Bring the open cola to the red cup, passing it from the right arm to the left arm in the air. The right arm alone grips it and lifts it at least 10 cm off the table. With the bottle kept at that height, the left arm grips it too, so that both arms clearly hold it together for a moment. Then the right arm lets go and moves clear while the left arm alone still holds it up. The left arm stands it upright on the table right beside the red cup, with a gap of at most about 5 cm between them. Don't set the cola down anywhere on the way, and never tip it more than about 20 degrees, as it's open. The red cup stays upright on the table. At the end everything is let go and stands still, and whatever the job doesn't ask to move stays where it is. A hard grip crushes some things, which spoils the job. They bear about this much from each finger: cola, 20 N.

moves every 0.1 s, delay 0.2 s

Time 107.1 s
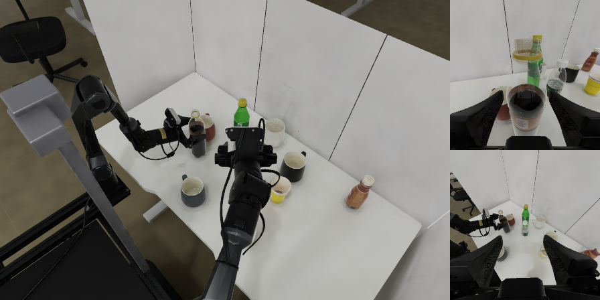C551 R511655374500549587600500500079 L475715445583525549551499414090

L468497482498499504500
L461494478498499505500
L458492476497500505500
L461493479497500505500
L465495481497500506500
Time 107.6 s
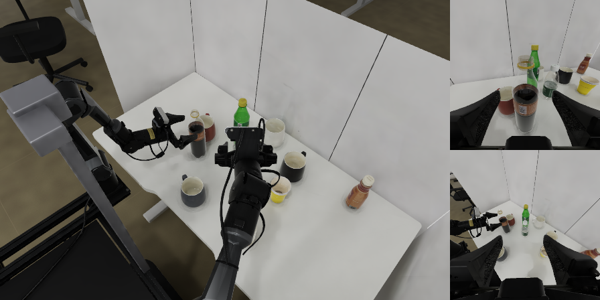C551 R511655374500549587600500500079 L465707439584522549551498414099

L474500485497500506500
L480505489496499507500
L487510493496499506500
L492512496497500506500
L495513498497500505500
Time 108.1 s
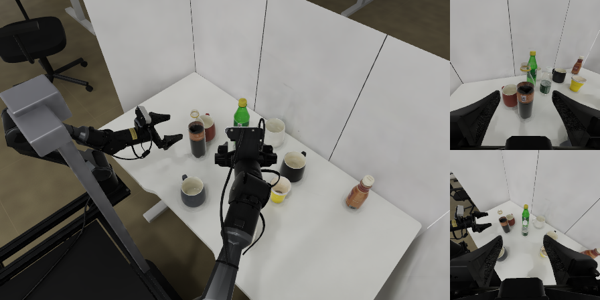C551 R511655374500549587600500500079 L455701433584521549551499414099

L497513498497500505500
L497512498497500505500
L497512498497500505500
L497510499497499504500
L498507500
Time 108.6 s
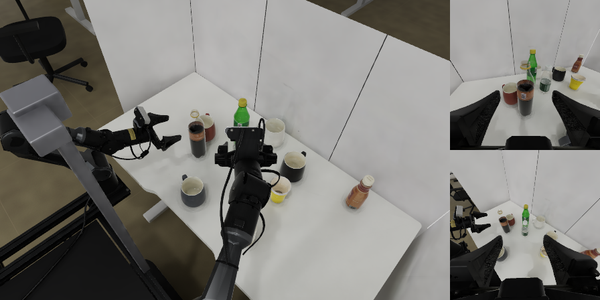C551 R511655374500549587600500500079 L453701433584524549551499414099

L499503500
hold
hold
hold
hold
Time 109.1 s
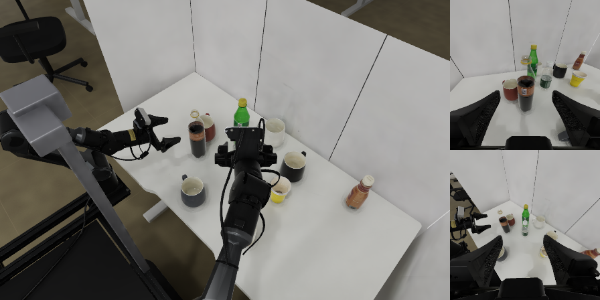C551 R511655374500549587600500500079 L453704432583528549552498414099

hold
hold
hold
hold
hold
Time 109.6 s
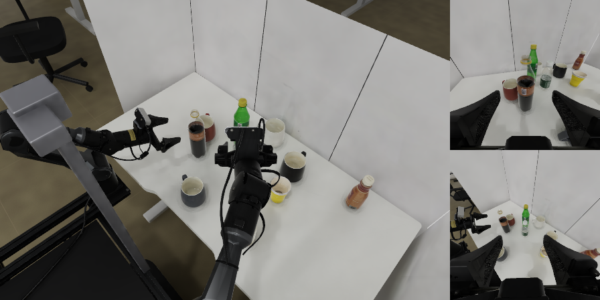C551 R511655374500549587600500500079 L453704432583528549552498414099

hold
hold
hold
hold
hold
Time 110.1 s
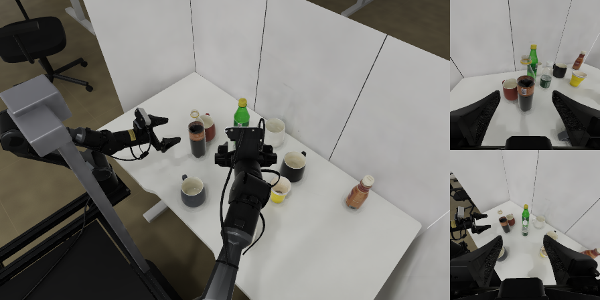C551 R511655374500549587600500500079 L453704432583528549552498414099

hold
hold
hold
hold
hold
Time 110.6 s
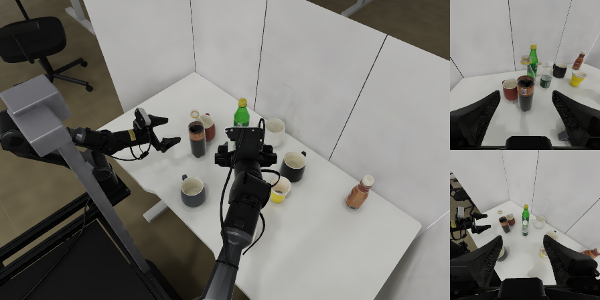C551 R511655374500549587600500500079 L453704432583528549552498414099

done
